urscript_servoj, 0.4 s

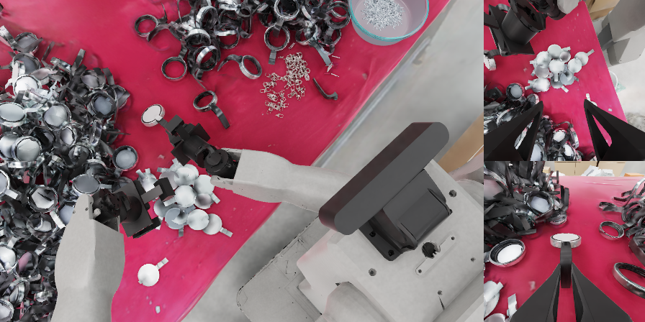R joints -3 0 34 85 -15 -23 -30, 600 62 53, 87 8 -48, 9 -100 1, 17. L joints 53 69 -76 -111 7 20 66, 450 235 183, -10 -33 -94, -96 28 0, 67. Camera 157 208 1398, 18 -16 -97, -68 -73 -1
servoj([-0.0513, 0.0021, 0.5906, 1.4836, -0.2594, -0.4011, -0.5291]) # right
rq_move(207) # right
servoj([0.9262, 1.2032, -1.3222, -1.9413, 0.1296, 0.3446, 1.1529]) # left
rq_move(65) # left

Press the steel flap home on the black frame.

servoj([-0.0526, 0.0011, 0.5921, 1.4637, -0.2577, -0.3768, -0.5250]) # right
rq_move(255) # right
rq_move(64) # left
